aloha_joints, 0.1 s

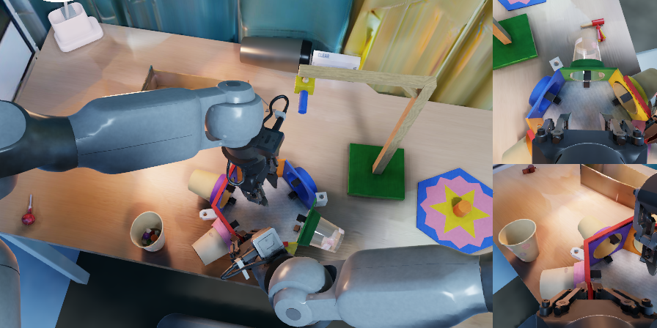R joints 19 59 -94 116 100 -7 43, 395 61 103, 43 44 -79, 72 -69 0, 8. L joints -23 -65 77 -80 -29 30 54, 481 4 138, -6 -29 -95, -97 24 -1, 45. Camera 120 -13 1089, 40 7 -91, 18 -98 0
[-0.402, -1.131, 1.342, -1.393, -0.510, 0.528, 0.934, 0.50, 0.328, 1.031, -1.648, 2.017, 1.752, -0.119, 0.742, 0.09]

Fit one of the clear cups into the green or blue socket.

[-0.397, -1.103, 1.345, -1.388, -0.509, 0.430, 0.964, 0.44, 0.328, 1.031, -1.648, 2.017, 1.752, -0.119, 0.741, 0.34]
